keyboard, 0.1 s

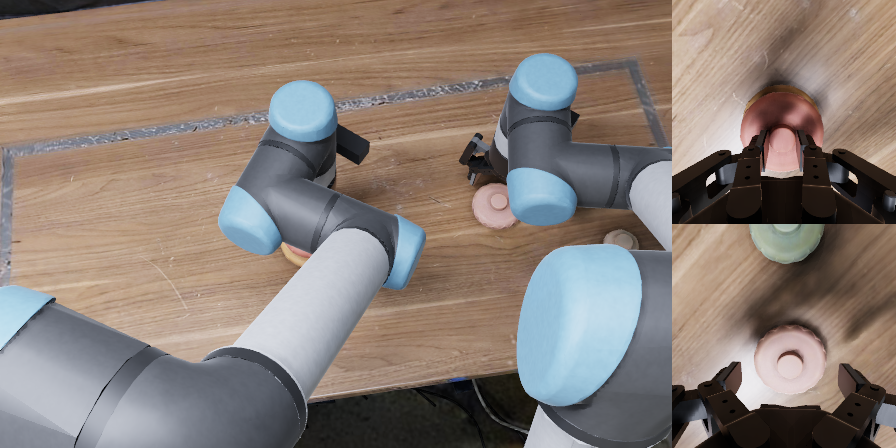R 248 1100 575, 0 100 0, 83 0 -56, 85. L -37 1076 517, 0 100 -1, 83 0 -56, 25. Camera 1146, 0 90 43, 100 0 0

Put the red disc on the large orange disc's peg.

L> f1 x25
